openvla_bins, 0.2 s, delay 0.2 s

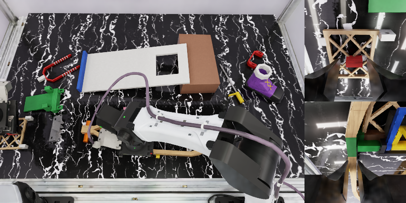R -13 156 711, -2 45 89, 6 -89 45, 13. L -461 94 729, -3 19 98, 100 -5 4, 47. Camera 724, 1 -45 -89

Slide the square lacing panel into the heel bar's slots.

128 128 128 128 128 128 0 128 128 128 128 128 128 45
